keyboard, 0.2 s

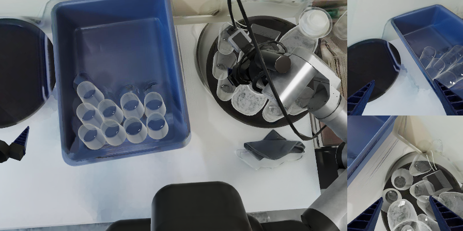R 182 1025 381, -27 83 49, 75 -14 64, 81. L -419 992 198, 26 56 78, 95 -1 -31, 103. Camera 1269, 0 98 21, 100 0 0

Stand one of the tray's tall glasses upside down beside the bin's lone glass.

R> a12 f19 w9 k8 q2 l7 x1
